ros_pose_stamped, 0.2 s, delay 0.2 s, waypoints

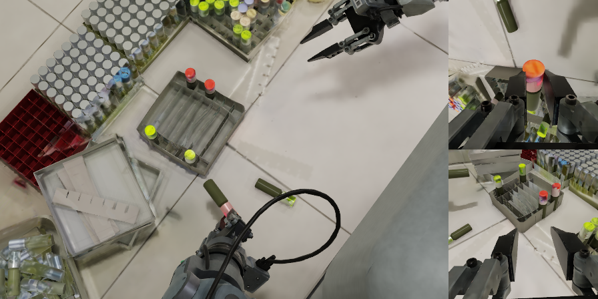R 283 -236 170, 46 72 -52, 85 -53 0, 34. L 221 62 115, 27 -50 -82, 19 87 -46, 15. Camera 131 192 1108, 16 -21 -96, -79 -62 0
right_pose: {position: {x: 0.2826, y: -0.2358, z: 0.1697}, orientation: {x: -0.763, y: -0.421, z: -0.430, w: 0.236}}
right_gripper: {position: 0.0337}
left_pose: {position: {x: 0.2212, y: 0.0616, z: 0.1149}, orientation: {x: 0.057, y: 0.953, z: -0.253, w: 0.156}}
left_gripper: {position: 0.0154}

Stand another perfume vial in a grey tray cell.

right_pose: {position: {x: 0.2826, y: -0.2356, z: 0.1697}, orientation: {x: -0.763, y: -0.419, z: -0.431, w: 0.237}}
right_gripper: {position: 0.0343}
left_pose: {position: {x: 0.2338, y: 0.0471, z: 0.1250}, orientation: {x: -0.027, y: 0.950, z: -0.275, w: 0.147}}
left_gripper: {position: 0.0000}
